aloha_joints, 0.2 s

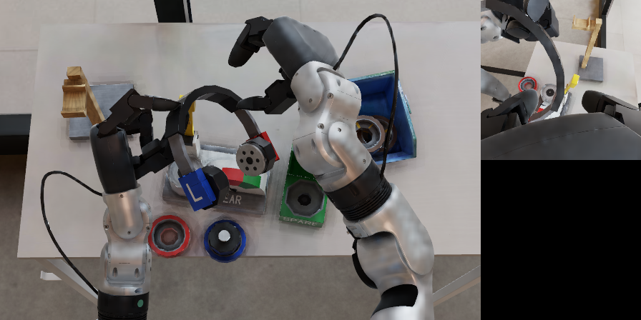R joints -78 -24 32 24 -10 54 33, 413 -11 270, -11 74 -66, 99 16 2, 46, tips -27 59 130, -28 114 127, -56 47 56. L joints -25 -1 2 -3 9 -2 15, 364 63 301, 44 -86 25, 63 49 60, 9, tips 9 70 123, 6 82 127, 44 34 51. Camera 39 1 1029, 34 -1 -94, -3 -100 0
[-0.437, -0.021, 0.028, -0.058, 0.158, -0.027, 0.261, 0.10, 0.009, 0.070, 0.123, 0.006, 0.082, 0.127, 0.044, 0.034, 0.051, -1.360, -0.423, 0.560, 0.413, -0.183, 0.947, 0.579, 0.48, -0.027, 0.059, 0.130, -0.028, 0.114, 0.127, -0.056, 0.047, 0.056]

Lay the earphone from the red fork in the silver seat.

[-0.437, -0.024, 0.028, -0.061, 0.157, -0.027, 0.263, 0.00, 0.009, 0.070, 0.123, 0.006, 0.083, 0.127, 0.044, 0.034, 0.051, -1.352, -0.414, 0.563, 0.403, -0.187, 0.954, 0.567, 0.44, -0.027, 0.059, 0.130, -0.029, 0.115, 0.127, -0.056, 0.047, 0.056]
